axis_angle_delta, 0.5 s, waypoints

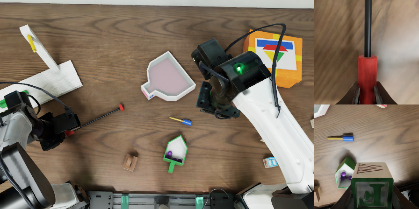R 247 -133 230, 6 -7 -100, -29 -96 5, 30. L 213 329 34, 10 -21 -97, -88 -47 2, 16. Camera 27 30 892, 33 -1 -95, 1 -100 2

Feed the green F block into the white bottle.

right position: 5.5 14.0 -5.1; rotation: -0.19 -0.34 -0.92 28.8; gripper: 0.0
left position: 0.1 0.0 0.1; rotation: 0.37 -0.81 -0.45 0.6; gripper: 0.0
